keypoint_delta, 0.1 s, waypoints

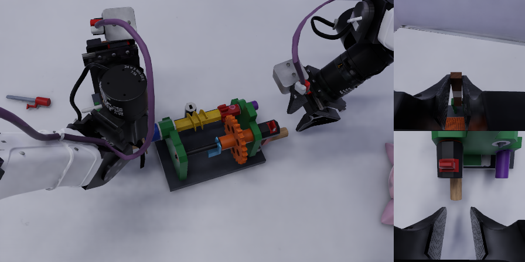R 214 624 365, -60 77 -20, -34 -2 94, 32. L -126 538 443, -31 2 95, 95 5 31, 14. Camera 706, 5 88 47, 100 -5 0

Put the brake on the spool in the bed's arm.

R501499498500501498498500507 L501504500485500495512502504
